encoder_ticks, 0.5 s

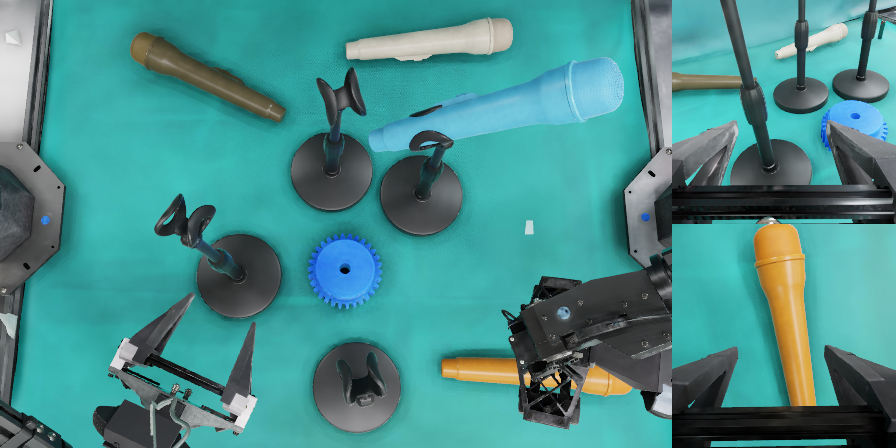R joints 26 5 29 17 71 -151, -178 -247 85, -14 -35 -93, -98 20 7, 69. L joints -52 29 16 63 103 -136, -134 137 143, 91 -39 -15, -40 -91 -7, 70. Camera -161 5 798, 20 1 -98, 1 -100 -1
2340,2110,2375,2246,2851,334,69,1459,2380,2225,2768,3217,500,70

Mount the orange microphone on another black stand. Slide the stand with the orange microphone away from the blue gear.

2392,2133,2340,2200,2868,345,70,1454,2393,2239,2724,3235,430,70
